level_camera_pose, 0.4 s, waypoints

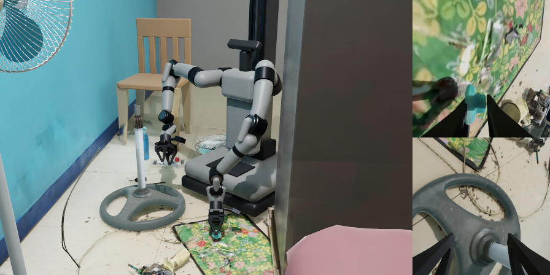R -195 788 1818, 6 70 -71, -55 -57 -61, 55. L 42 976 1485, -1 68 -73, 0 -73 -68, 17. Camera 1021, 0 34 94, 100 0 0
R451697704506570429445443439055 L510744621499568427500427432017

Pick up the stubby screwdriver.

R440716723495586448473449418055 L511744621499568427499427432000
